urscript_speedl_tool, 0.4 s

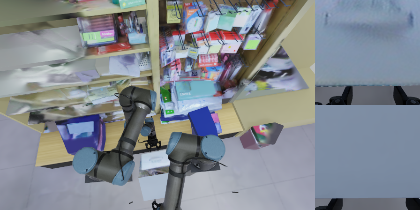R -16 1641 -44, -12 50 86, 99 0 13, 87. L -60 1483 306, 12 66 -74, -99 1 -15, 60. Camera 1804, -2 88 47, 100 2 0

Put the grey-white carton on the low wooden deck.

speedl(in_tool([0.031, 0.002, 0.007, -0.01, 0.04, 0.00]), a=5) # right
rq_move(1) # right
speedl(in_tool([0.035, -0.002, -0.042, -0.01, -0.04, -0.02]), a=5) # left
rq_move(82) # left
